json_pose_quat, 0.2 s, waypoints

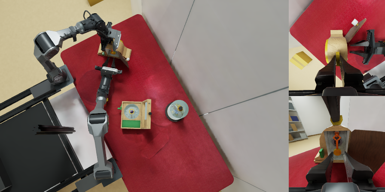R 315 260 79, 63 77 -12, 77 -63 1, 28. L 357 321 171, 13 -10 -99, -64 -77 -1, 9. Camera 283 -223 1397, 8 14 -99, 88 -48 0
{"right": {"position": [0.315, 0.260, 0.079], "rotation": [0.281, -0.676, -0.322, -0.600], "gripper": 0.028}, "left": {"position": [0.357, 0.321, 0.171], "rotation": [0.026, 0.936, -0.341, 0.080], "gripper": 0.009}}

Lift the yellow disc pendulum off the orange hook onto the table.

{"right": {"position": [0.313, 0.261, 0.076], "rotation": [0.283, -0.678, -0.322, -0.597], "gripper": 0.029}, "left": {"position": [0.356, 0.319, 0.171], "rotation": [0.029, 0.937, -0.339, 0.078], "gripper": 0.000}}
